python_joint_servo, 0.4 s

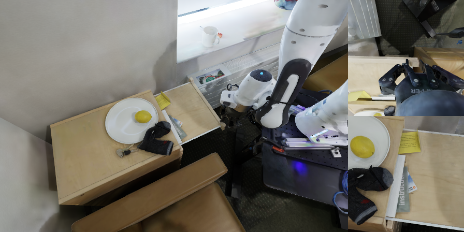R joints -6 31 13 -158 13 195 -51, 366 50 -17, 8 7 -99, -66 75 0, 41. Camera 522 495 736, 13 -48 -87, -96 -27 1
arm.servo_j([-0.110, 0.546, 0.235, -2.751, 0.227, 3.397, -0.882])
arm.gripper.move(0.041)

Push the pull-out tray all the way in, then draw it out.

arm.servo_j([0.112, 0.586, 0.147, -2.550, 0.298, 3.237, -0.818])
arm.gripper.move(0.000)
